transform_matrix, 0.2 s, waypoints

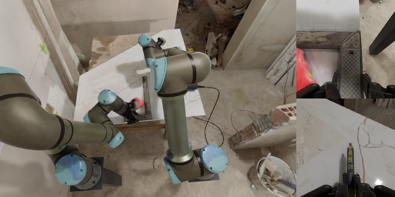R 754 -192 58, 33 -46 -82, -81 -58 1, 12. L 297 32 27, 1 -39 -92, -100 -2 0, 40. Camera -100 -31 961, 49 -2 -87, -7 -100 -2
right matrix: 0.486 -0.811 0.326 0.754 -0.666 -0.585 -0.464 -0.192 0.567 0.008 -0.824 0.058; gripper: 0.012
left matrix: 0.022 -1.000 0.010 0.297 -0.919 -0.024 -0.394 0.032 0.394 -0.001 -0.919 0.027; gripper: 0.040

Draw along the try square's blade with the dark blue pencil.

right matrix: 0.483 -0.812 0.328 0.755 -0.666 -0.584 -0.464 -0.192 0.568 0.005 -0.823 0.070; gripper: 0.000
left gripper: 0.000
